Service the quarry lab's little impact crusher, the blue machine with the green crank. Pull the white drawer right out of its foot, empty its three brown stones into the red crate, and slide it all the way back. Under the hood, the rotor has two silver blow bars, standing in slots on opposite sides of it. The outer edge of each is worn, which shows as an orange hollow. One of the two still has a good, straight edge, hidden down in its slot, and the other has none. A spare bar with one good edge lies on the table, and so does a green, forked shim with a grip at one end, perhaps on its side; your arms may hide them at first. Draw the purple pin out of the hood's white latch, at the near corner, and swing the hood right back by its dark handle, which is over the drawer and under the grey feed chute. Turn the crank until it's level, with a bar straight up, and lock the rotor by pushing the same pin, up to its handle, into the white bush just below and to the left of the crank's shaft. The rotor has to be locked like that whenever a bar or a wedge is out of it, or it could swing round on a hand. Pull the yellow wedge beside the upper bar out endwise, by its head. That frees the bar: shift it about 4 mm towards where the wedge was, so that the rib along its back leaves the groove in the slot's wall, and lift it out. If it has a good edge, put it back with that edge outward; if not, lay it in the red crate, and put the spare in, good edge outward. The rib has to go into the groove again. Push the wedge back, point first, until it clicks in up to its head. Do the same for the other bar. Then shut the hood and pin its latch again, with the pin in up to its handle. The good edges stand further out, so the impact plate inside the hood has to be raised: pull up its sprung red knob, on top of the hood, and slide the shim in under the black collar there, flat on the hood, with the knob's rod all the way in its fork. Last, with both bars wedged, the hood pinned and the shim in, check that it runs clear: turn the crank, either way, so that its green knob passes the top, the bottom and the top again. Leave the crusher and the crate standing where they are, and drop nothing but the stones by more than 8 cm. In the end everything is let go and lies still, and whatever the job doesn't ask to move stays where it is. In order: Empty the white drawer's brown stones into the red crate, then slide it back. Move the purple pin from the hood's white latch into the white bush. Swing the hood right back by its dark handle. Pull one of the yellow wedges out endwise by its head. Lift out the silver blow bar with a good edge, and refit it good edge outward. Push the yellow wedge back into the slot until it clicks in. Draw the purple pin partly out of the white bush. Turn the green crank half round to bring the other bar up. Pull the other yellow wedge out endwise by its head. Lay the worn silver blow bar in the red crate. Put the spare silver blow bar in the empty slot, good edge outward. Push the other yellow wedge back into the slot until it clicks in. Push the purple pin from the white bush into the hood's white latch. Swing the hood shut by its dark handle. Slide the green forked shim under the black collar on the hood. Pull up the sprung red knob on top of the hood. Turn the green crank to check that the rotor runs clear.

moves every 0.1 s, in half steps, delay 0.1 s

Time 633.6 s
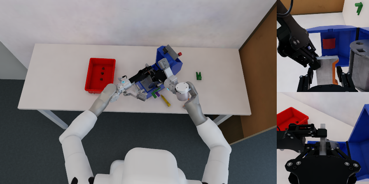C566 R521755405450550571419501442012e598745296 L521758409582500557500600500054e424739305

hold
L489500493
L476500484
R506502499504500504490 L461504473492498497500
R510504499508502505490 L455508466485498491500
R516516497511502509490 L467518469468496481500
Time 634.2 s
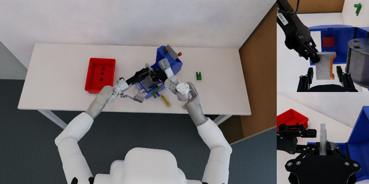C566 R522754405449547572418501442012e599746294 L514758405582500558504600495054e419740301

R518520498513502511490 L482526476451494472500
R516530497507502505490 L492528475437492465500
R506530495 L490532475428490460500
R500516498 L490532473426492458500
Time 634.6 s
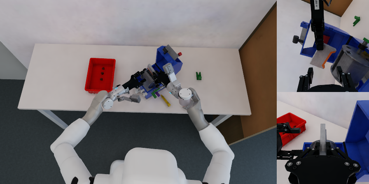C566 R524758405448539576418500443012e601749289 L511763400579506562530583453054e415743295

R500508498 L490534473426492458500
R500504498 L488530475426490458500
L490530475426490458500
L492526479439492465500
